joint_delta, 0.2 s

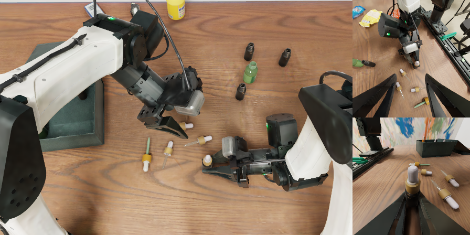R joints 13 123 24 48 -72 -49, 220 -32 21, -3 97 -24, 100 3 -1, 22. L joints -22 106 80 -66 46 90, 265 13 158, -28 -66 -70, -93 38 2, 56. Camera 6 -4 711, 44 7 -90, 5 -100 -5

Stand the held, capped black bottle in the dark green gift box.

R499512505507507503528 L454392389631411149501
